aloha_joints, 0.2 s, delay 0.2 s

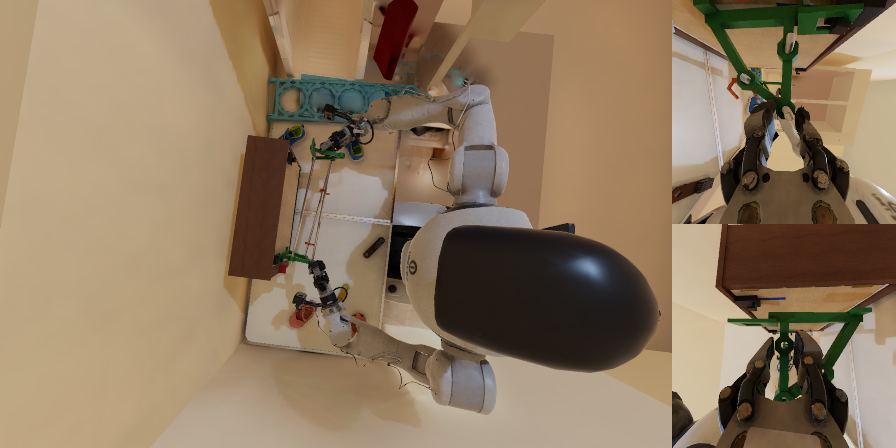R joints -104 -31 84 -82 63 -31 44, 409 -362 226, 78 62 1, -1 3 -100, 26. L joints 92 -72 -79 -99 -18 -2 -49, 386 59 243, 49 -87 -3, 8 1 100, 25. Camera 323 -55 1189, 1 -4 -100, -99 -12 0
[1.600, -1.262, -1.381, -1.727, -0.318, -0.042, -0.851, 0.21, -1.808, -0.533, 1.470, -1.426, 1.092, -0.534, 0.776, 0.22]

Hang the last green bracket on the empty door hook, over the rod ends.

[1.600, -1.262, -1.381, -1.727, -0.318, -0.042, -0.851, 0.10, -1.811, -0.537, 1.466, -1.450, 1.078, -0.530, 0.749, 0.04]
